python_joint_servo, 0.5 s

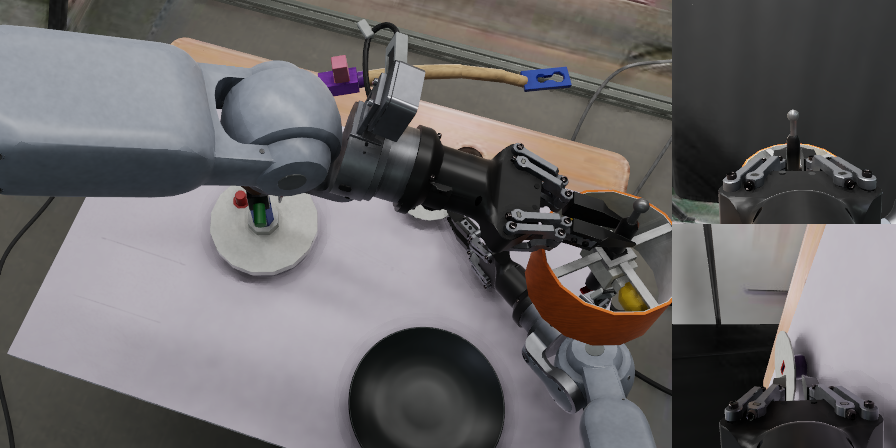R joints -42 73 -2 58 102 -31 -14, 601 -3 32, 62 74 -28, -17 -21 -96, 18. L joints 128 49 -82 -107 -102 -13 25, 438 -125 447, 8 -98 -19, -98 -11 14, 15. Camera 156 30 983, 37 12 -92, 32 -95 0
right.servo_j([-0.740, 1.273, -0.033, 1.014, 1.779, -0.549, -0.240])
right.gripper.move(0.018)
left.servo_j([2.242, 0.847, -1.427, -1.876, -1.773, -0.219, 0.434])
left.gripper.move(0.015)

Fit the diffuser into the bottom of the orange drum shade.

right.servo_j([-0.693, 1.247, -0.133, 1.019, 1.874, -0.498, -0.222])
right.gripper.move(0.010)
left.gripper.move(0.000)
